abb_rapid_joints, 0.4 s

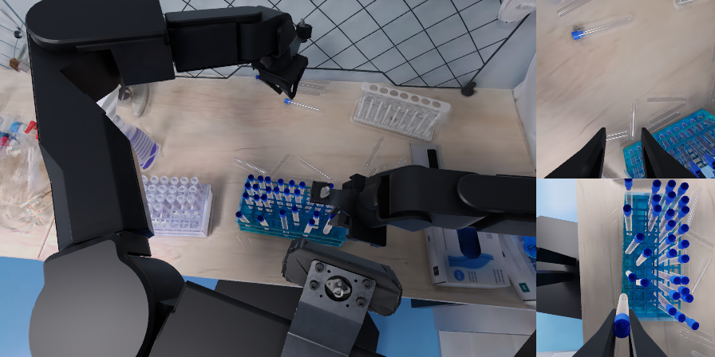R joints -90 32 94 -134 -85 -2 61, 346 -4 195, -5 45 -89, 98 18 3, 11. L joints 98 -38 -105 91 114 31 -66, 612 172 174, 5 -18 -98, -30 -94 16, 31. Torso joints 120. Base. Camera 160 35 722, 39 17 -91, 33 -94 -4
T_ROB_R: MoveAbsJ [-89.7,31.8,93.9,-133.9,-85.4,-2.0,60.5], vmax, fine, tool0;
T_ROB_R: g_MoveTo 10.5;
T_ROB_L: MoveAbsJ [98.1,-38.0,-105.1,91.3,113.5,31.3,-66.4], vmax, fine, tool0;
T_ROB_L: g_MoveTo 30.9;
Set_torso [120.0];
Set_base [0.0,0.0,0.0];

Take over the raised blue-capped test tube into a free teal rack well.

T_ROB_R: MoveAbsJ [-88.3,31.8,95.2,-132.1,-83.4,-1.2,60.0], vmax, fine, tool0;
T_ROB_R: g_MoveTo 0.0;
T_ROB_L: MoveAbsJ [98.1,-39.5,-105.0,92.5,112.9,31.3,-65.0], vmax, fine, tool0;
T_ROB_L: g_MoveTo 31.8;
